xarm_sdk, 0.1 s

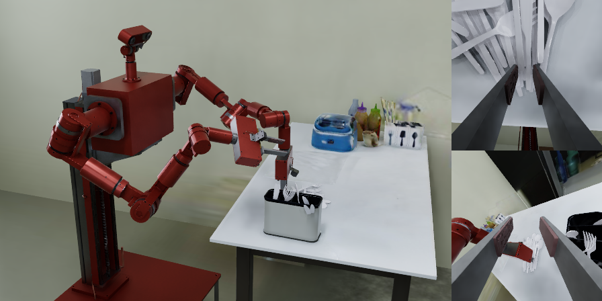R 626 -22 278, 71 64 -28, 40 -71 -58, 40. L 592 147 29, 2 2 -100, 17 -99 -1, 22. Base. Camera 1098 -1613 870, -36 87 -34, 92 39 0
right.set_servo_cartesian([626.1, -21.8, 277.6, -116.1, -49.6, -27.6])
right.set_gripper_position(359)
left.set_servo_cartesian([592.2, 147.2, 29.2, -179.4, -1.5, 9.5])
left.set_gripper_position(195)
base.move(0.0, 0.0, 0.0)

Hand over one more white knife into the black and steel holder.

right.set_servo_cartesian([626.1, -21.8, 277.6, -115.9, -49.7, -27.7])
right.set_gripper_position(358)
left.set_servo_cartesian([593.4, 146.2, 31.3, -179.5, -1.7, 9.4])
left.set_gripper_position(170)
base.move(-0.1, 0.0, 0.0)
